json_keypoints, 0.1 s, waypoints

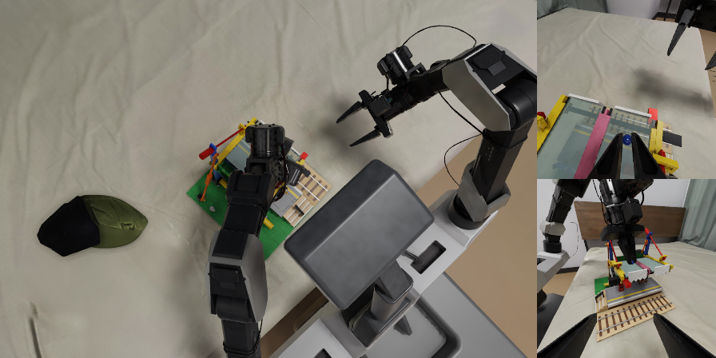R 301 -234 208, 23 83 -50, 97 -25 1, 60. L 359 -76 200, 18 -47 -86, -93 -36 0, 9. Camera 207 104 1060, 15 -14 -98, -67 -74 0
{"right": {"points": [274.1, -334.0, 268.1, 262.4, -223.8, 207.0, 340.0, -244.1, 208.2]}, "left": {"points": [337.4, -20.2, 303.9, 345.4, -81.5, 200.0, 372.7, -71.2, 200.1]}}

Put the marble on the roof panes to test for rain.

{"right": {"points": [273.6, -334.7, 267.6, 261.7, -224.3, 207.0, 339.4, -244.9, 207.5]}, "left": {"points": [339.0, -18.6, 300.5, 350.3, -78.8, 196.8, 369.1, -71.8, 196.7]}}
